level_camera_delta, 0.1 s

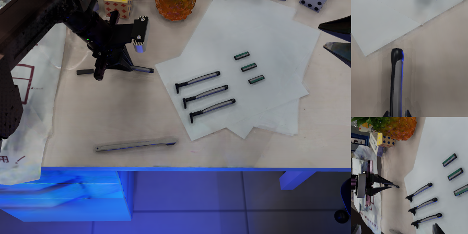R 299 503 416, -74 48 48, 53 85 -2, 54. L -72 668 457, 53 84 -8, -14 -1 -99, 9. Camera 697, 4 89 44, 100 -5 0

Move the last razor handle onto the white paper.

R500500500500500500501 L527468502500487499491
